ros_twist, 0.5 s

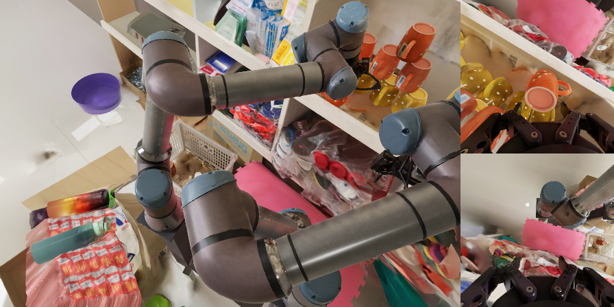R 253 -344 1077, 0 0 -100, -1 100 0, 88. L 624 -104 1062, 43 -9 -90, -20 96 -19, 88. Camera -248 -144 1723, 49 28 -82, 49 -87 0

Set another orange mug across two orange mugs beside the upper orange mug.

right_twist: {linear: {x: 0.000, y: 0.000, z: 0.000}, angular: {x: 0.00, y: 0.00, z: 0.00}}
right_gripper: {position: 0.088}
left_twist: {linear: {x: -0.002, y: -0.018, z: 0.006}, angular: {x: -0.13, y: -0.32, z: -0.59}}
left_gripper: {position: 0.087}
